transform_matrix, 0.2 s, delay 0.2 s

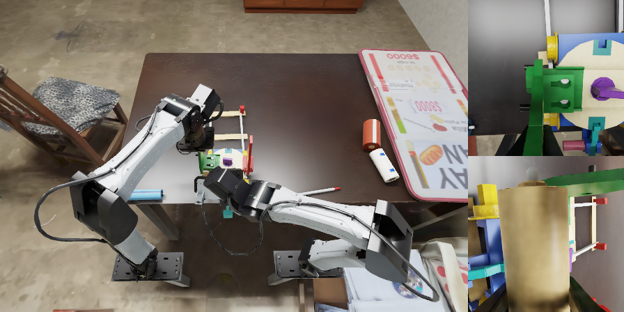R 229 13 162, 68 26 -68, 71 -1 71, 36. L 316 88 205, 27 -1 -96, -2 -100 0, 8. Camera -98 -2 843, 51 -2 -86, -2 -100 2
right matrix: -0.184 0.707 0.683 0.229 0.964 -0.005 0.265 0.013 0.191 0.707 -0.681 0.162; gripper: 0.036
left matrix: 0.961 -0.023 0.274 0.316 -0.021 -1.000 -0.011 0.088 0.274 0.004 -0.962 0.205; gripper: 0.008

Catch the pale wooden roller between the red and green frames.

right matrix: -0.183 0.706 0.684 0.229 0.964 -0.006 0.264 0.013 0.190 0.708 -0.680 0.162; gripper: 0.000
left matrix: 0.963 -0.048 0.265 0.321 -0.045 -0.999 -0.016 0.090 0.265 0.003 -0.964 0.211; gripper: 0.000
